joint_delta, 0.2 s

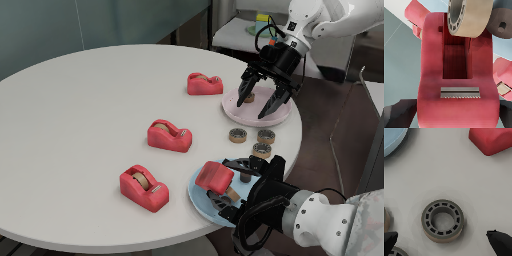R joints -109 -42 76 -127 14 41 31, 312 -85 69, 37 58 -72, 84 -54 1, 58. L joints 93 -13 -21 -113 91 46 11, 315 191 82, 85 -49 -21, 29 75 -60, 50. Camera 192 712 562, 26 -78 -57, -95 -32 0

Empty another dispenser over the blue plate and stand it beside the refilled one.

R499499500500500500500501 L499517497484451490530458
